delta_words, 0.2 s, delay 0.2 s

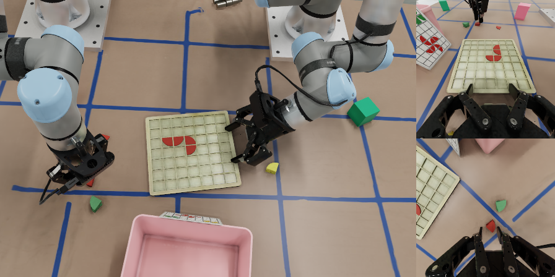R -226 788 349, 0 100 1, -71 0 -71, 40. L 109 807 445, -70 71 -9, -13 0 99, 89. Camera 817, 6 87 50, 100 -7 0

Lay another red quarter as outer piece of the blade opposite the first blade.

R down 9 near 5 tipaway 0 close 1 L right 0
